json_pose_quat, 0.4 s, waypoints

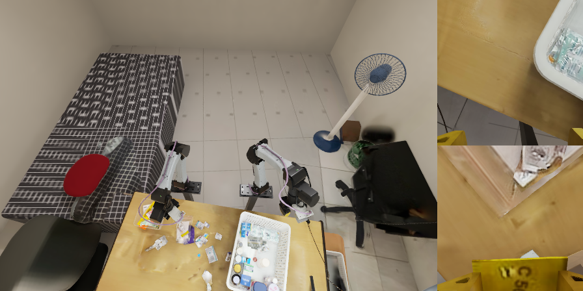R 193 -259 97, 5 7 -100, 84 -55 1, 40. L 198 354 265, 40 14 -91, 33 -94 0, 55. Camera 482 18 1269, -54 -3 -84, -6 100 0
{"right": {"position": [0.193, -0.259, 0.097], "rotation": [0.019, -0.879, -0.476, -0.040], "gripper": 0.040}, "left": {"position": [0.198, 0.354, 0.265], "rotation": [0.035, -0.962, -0.166, -0.212], "gripper": 0.055}}

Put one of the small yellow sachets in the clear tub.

{"right": {"position": [0.171, -0.341, 0.097], "rotation": [0.019, -0.935, -0.354, -0.034], "gripper": 0.037}, "left": {"rotation": [0.034, -0.962, -0.166, -0.213]}}
